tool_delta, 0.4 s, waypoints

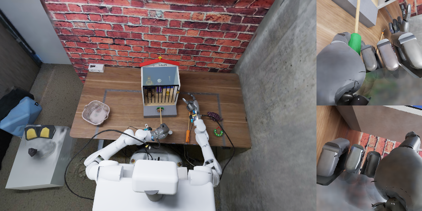R 248 1316 752, -77 -15 62, -49 -48 -73, 94, tips -33 -105 249, -34 -216 249, -3 -137 150, 18 -140 143, 34 -152 127. L 51 1335 493, -2 64 77, 100 -1 3, 24, tips -44 149 236, -44 183 237, -19 146 142, 0 151 132, 19 159 122. Camera 1457, 2 89 46, 100 -2 0

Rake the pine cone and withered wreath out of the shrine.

L500496491499500501476t500500500i500500500
